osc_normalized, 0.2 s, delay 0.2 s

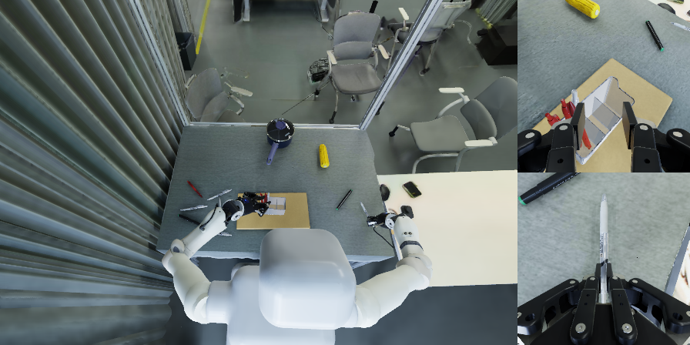R 391 -494 40, 35 14 -93, 34 -94 -1, 10. L 417 43 200, 44 -66 -60, -76 -63 14, 38. Camera 2 47 1259, 47 3 -88, 3 -100 -2

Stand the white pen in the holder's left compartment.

[-0.032, 0.156, 0.070, 0.054, -0.096, 0.042, 1.00, -0.020, -0.073, 0.037, -0.037, 0.031, 0.014, 0.13]
